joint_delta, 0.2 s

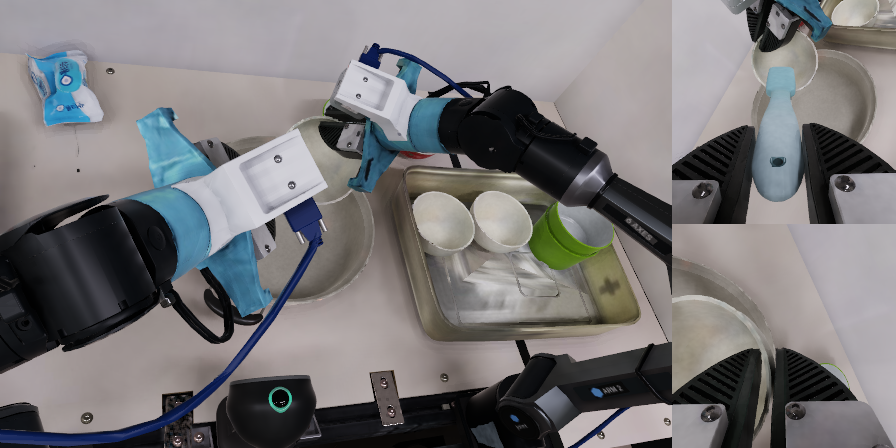R joints 34 81 -66 -6 34 -34, 350 -57 219, 60 37 -71, 79 -40 46, 9. L joints -72 49 -60 28 60 -3, 177 89 312, 61 -52 -60, -79 -46 -41, 30. Camera -107 193 734, 48 -35 -80, -18 -94 30

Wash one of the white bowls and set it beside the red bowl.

R499507497502500495491 L558541527467412540470
